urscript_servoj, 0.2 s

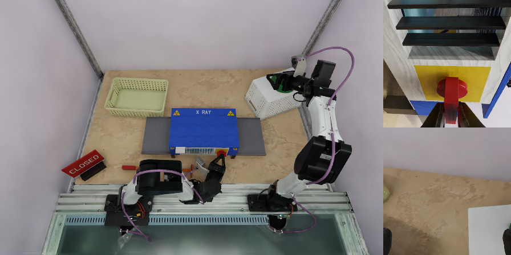R joints -18 92 82 -23 -45 -7, 459 -323 292, 78 50 -39, 41 -87 -28, 88. L joints -87 119 41 68 -63 -99, 174 -93 91, 91 -40 -8, 7 -3 100, 10. Camera -166 25 949, 50 1 -87, 0 -100 -1
servoj([-0.3136, 1.5971, 1.4317, -0.4027, -0.7884, -0.1177]) # right
rq_move(0) # right
servoj([-1.5199, 2.0841, 0.7194, 1.1919, -1.0941, -1.7305]) # left
rq_move(227) # left

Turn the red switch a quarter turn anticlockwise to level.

servoj([-1.5176, 2.1153, 0.7099, 1.2554, -1.0877, -1.7597]) # left
rq_move(245) # left
